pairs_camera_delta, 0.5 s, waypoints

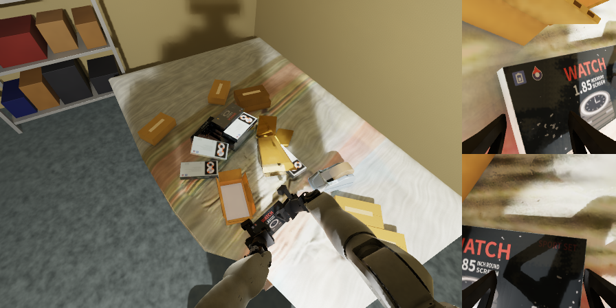R 233 259 1063, -48 36 80, 65 -47 60, 78. L 127 350 999, 14 -7 99, 80 -58 -15, 55. Base. Camera 1045, 0 -60 -80

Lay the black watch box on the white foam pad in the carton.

R: position x=-5 y=+21 z=-2 rotation rx=-1.0 ry=+1.0 rz=+0.2 grip=+1 | L: position x=+13 y=-14 z=+0 rotation rx=+0.3 ry=+0.9 rz=-0.1 grip=+1 | base forward=+0 left=+1 turn_left=+0.0
